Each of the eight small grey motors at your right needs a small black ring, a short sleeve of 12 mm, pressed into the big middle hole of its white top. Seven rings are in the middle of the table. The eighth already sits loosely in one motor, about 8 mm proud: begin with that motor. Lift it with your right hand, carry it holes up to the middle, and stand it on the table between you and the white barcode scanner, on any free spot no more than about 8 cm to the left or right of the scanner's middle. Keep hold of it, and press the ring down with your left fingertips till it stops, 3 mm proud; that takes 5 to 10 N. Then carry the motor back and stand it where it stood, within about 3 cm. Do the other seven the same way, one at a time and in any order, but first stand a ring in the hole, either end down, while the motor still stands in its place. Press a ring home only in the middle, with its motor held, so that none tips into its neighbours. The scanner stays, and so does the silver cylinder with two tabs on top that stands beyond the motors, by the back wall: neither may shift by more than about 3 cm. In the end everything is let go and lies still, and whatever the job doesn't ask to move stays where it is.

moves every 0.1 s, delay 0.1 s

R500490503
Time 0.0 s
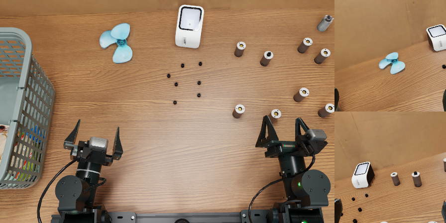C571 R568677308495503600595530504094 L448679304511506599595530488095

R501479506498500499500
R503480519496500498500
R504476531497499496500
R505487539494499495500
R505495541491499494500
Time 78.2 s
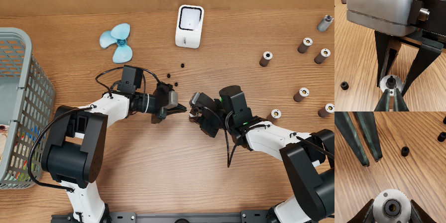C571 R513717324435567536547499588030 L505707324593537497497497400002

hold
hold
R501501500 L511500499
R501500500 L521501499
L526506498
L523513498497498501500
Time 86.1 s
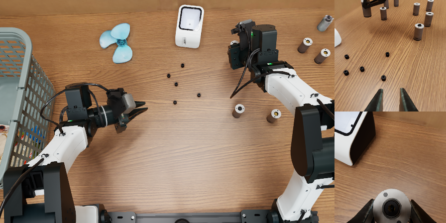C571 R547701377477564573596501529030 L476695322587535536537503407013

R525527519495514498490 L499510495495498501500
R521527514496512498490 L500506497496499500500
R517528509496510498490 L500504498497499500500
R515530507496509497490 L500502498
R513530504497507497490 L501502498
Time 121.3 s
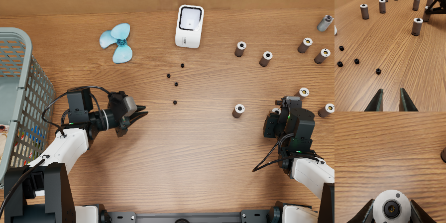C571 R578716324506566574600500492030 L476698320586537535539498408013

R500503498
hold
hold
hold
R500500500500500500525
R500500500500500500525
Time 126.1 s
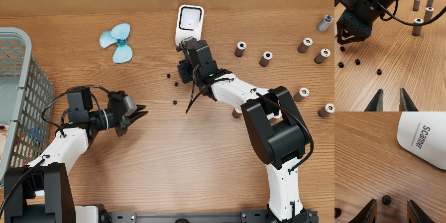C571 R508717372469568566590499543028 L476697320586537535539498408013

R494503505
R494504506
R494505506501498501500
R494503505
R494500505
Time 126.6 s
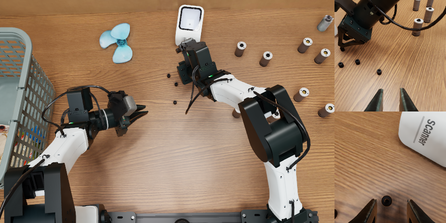C571 R507720372469569566590499544028 L476697320586537535539498408013

R494498505501498502500
R494498505502498502500
R494498505
R495500503
R496501502
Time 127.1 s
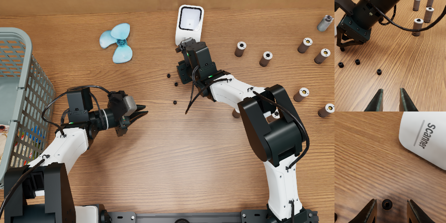C571 R507720372468568566590499544028 L476697320586537535539498408013

R496497503
R497495504
R498495503
R500498501
hold
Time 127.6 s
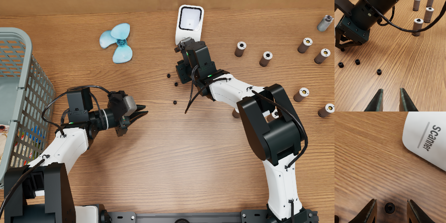C571 R506720373467567566589500545028 L476697320586537535539498408013

hold
R500505501
R499511501
R499514500
R500515499
R500509499
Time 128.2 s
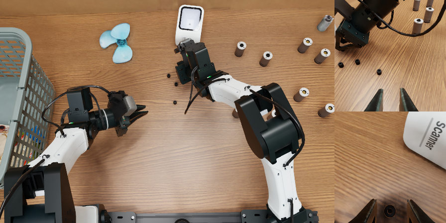C571 R505722374466567567589500545028 L476697320586537535539498408013

R500506499499500499500
R500503499
R500503499
R500502499499500499479
R500502499499500499479
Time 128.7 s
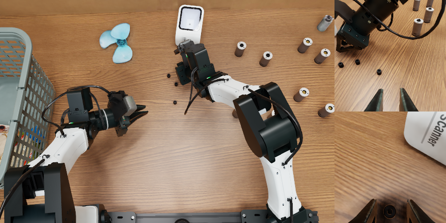C571 R505723374466567566589500545022 L476697320586537535539498408013

R500502499499500500491
R500502499
R500502499
R501503499
R501490499
R501477498
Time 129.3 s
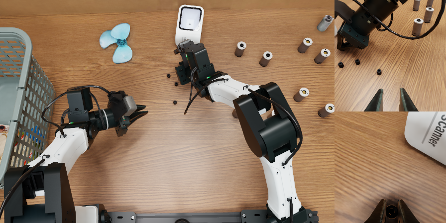C571 R505723374466567566589500546011 L476697320586537535539498408013

R512470495500503500490
R523464492502505501490
R534462491504507502490
R542465488503509502490
R549471489503511501490
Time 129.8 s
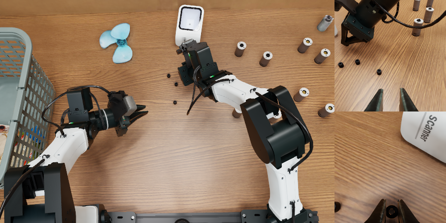C571 R509718370468570564590500544011 L476697320586537535539498408013

R550475489503512501490
R549476488503513501504
R549476488504513502500
R549476488504514502490
R550478488504514501490
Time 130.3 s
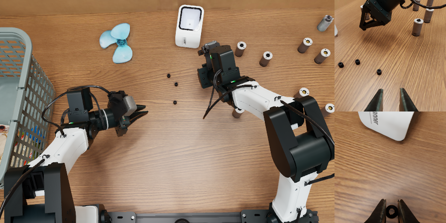C571 R526714365476570568594500534011 L476697320586537535539498408013

R549479487504514501504
R550480486504514501500
R550480485503515501490
R550481485503515501490
R549482485503515501504
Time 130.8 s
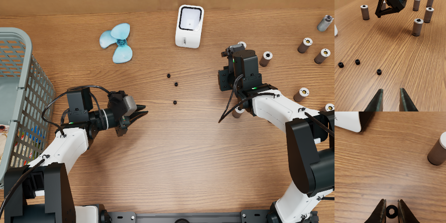C571 R543709360486569571598500520011 L476697320586537535539498408013

R550485483503515500500
R550486482502514500490
R549486481502514500490
R549486481502514500504
R548487480502514500490
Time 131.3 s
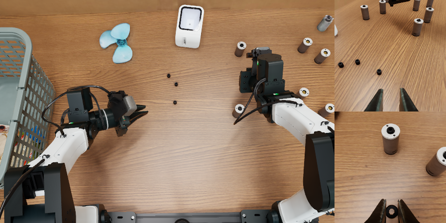C571 R558706356496568573600500506011 L476697320586537535539498408013

R548488479502514500500
R547489478502514500490
R547490478502513500490
R546490478502513500504
R546492478501512500500
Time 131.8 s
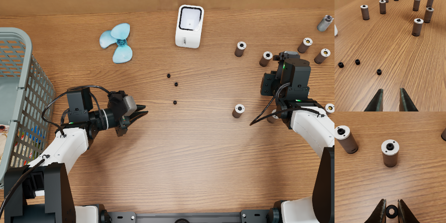C571 R575703351507567574600500490011 L476697320586537535539498408013

R544492478501510500490
R538494479502508500490
R532495480502506500490
R524497483501504500504
R521496486502503500500
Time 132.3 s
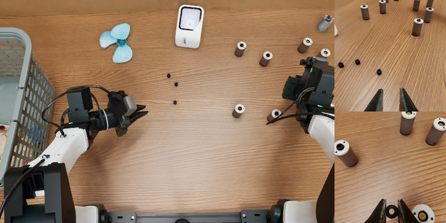C571 R593701346518567572597500476011 L476697320586537535539498408013

R517498486502503499490
R516500486502503499490
R512504488502502499504
R508505491
R504509491501501500490
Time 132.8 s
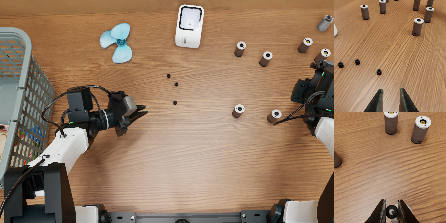C571 R600702344522566572596500472011 L476697320586537535539498408013

R503509491
R503512490498501501504
R503514490
R503515490499501500490
R503515490
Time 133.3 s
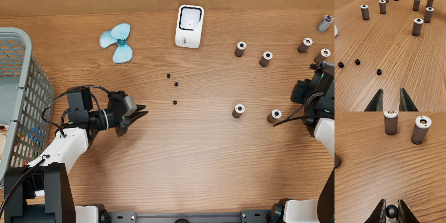C571 R600703344521565573596500472011 L476697320586537535539498408013

R503513489
R503509490499502501504
R503507490
R503506491499502500490
R503506490
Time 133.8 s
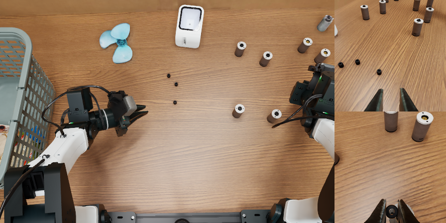C571 R600706344521565573596500472011 L476697320586537535539498408013

R503506490
R503504493
R502500496
R501497499501500500504
R501497499
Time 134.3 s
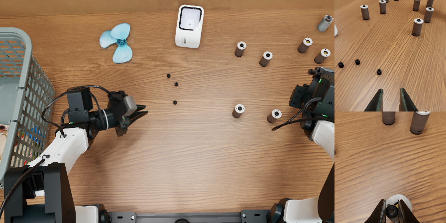C571 R600708342522567571596500471011 L476697320586537535539498408013

R501496500501500500490
R500496500
R499496501501500500504
R499497501501500500490
hold
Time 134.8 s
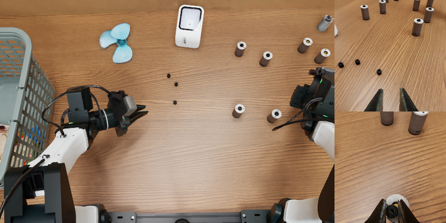C571 R601707341522566571596500471011 L476697320586537535539498408013

R499499500500500500504
hold
R499500500500500500490
hold
R500501500500500500504
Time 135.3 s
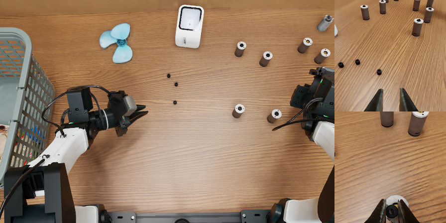C571 R601707341522566572596500471011 L476697320586537535539498408013

R502503500
R504505501500501500490
R504505501
R505508501
R505512500498501501504
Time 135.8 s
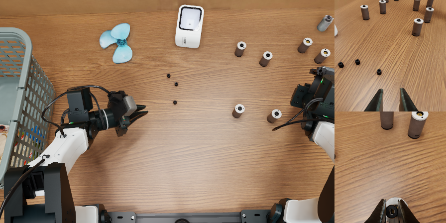C571 R601706342523565573596500471011 L476697320586537535539498408013

R504513500498501501490
R503512499
R502510499
R502510499498501501504
R502510499
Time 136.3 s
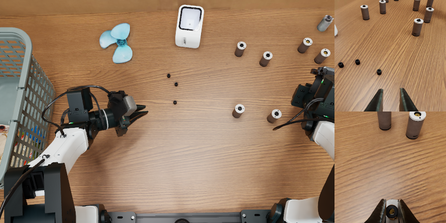C571 R602707342523565573595500470011 L476697320586537535539498408013

R502510499497500501490
R502508498
R501504499
R500501500500500500504
R499501501
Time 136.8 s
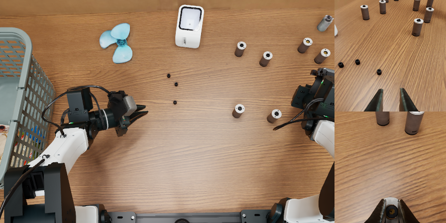C571 R603709342523566571595500469011 L476697320586537535539498408013

R499501500500500500490
hold
R500499501500500500504
hold
R499502501500500500490
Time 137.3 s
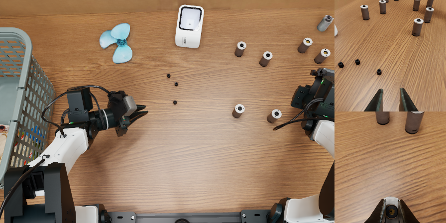C571 R603709342523566571595500469011 L476697320586537535539498408013

R499505501499500500490
R500505500499500500504
R500504500
R500501501500500500490
hold
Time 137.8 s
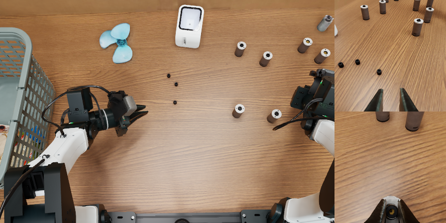C571 R602711342523567571595500469011 L476697320586537535539498408013

R500501500500500500538
R500500500500500500538
R500500500500500500524
hold
hold
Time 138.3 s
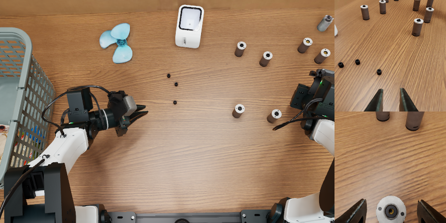C571 R602711342523567571595500469047 L476697320586537535539498408013

hold
R500504499
R500508498
R499512497
R498514496
R499511497
R499510497
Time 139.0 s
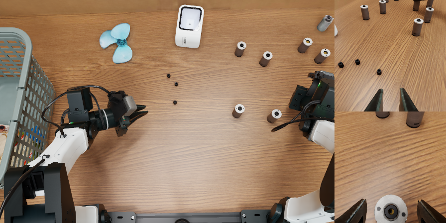C571 R602713342523566571595500469047 L476697320586537535539498408013

R499510498
R499511498
R500508497
R500505497
R499502499
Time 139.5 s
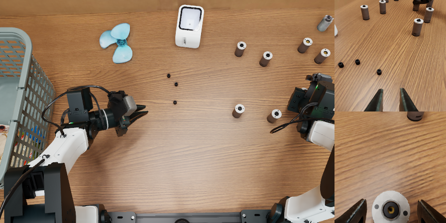C571 R602717341523567571595500469047 L476697320586537535539498408013

hold
R499502499
R500501498
hold
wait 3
R500499500500500500470
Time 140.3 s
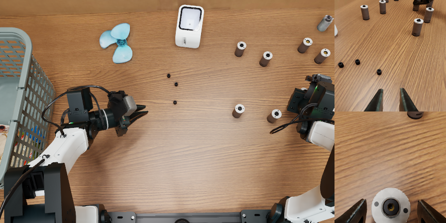C571 R602718341523567570595500469047 L476697320586537535539498408013

R500499500500500500470
R500499500500500500486
R500499501500500500489
R500499501500500500489
R500499501500500500489
R500485500
R500470500
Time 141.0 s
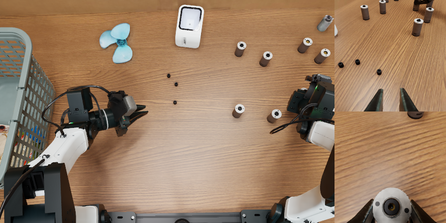C571 R602718341523568570595500469030 L476697320586537535539498408013

R497456501501496499490
R496442509505492498490
R498441517510491497490
R490442518511488496490
R482449511508486497490
